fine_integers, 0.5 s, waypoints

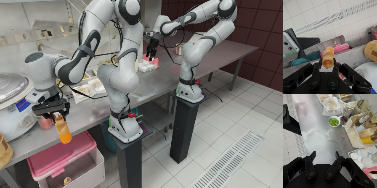R 346 -203 723, 11 32 -94, 94 -34 0, 77. L 74 619 677, 7 -3 -100, 32 95 0, 44. Camera -692 685 1264, 66 -51 -55, -62 -79 0
34576,-20257,72259,-23902,-16710,-4132,7669,7444,61876,67690,5020,30288,-233,4394

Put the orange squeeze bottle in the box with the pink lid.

34563,-20253,72243,-23898,-16720,-4125,7632,7954,60036,49094,5000,30301,-266,401
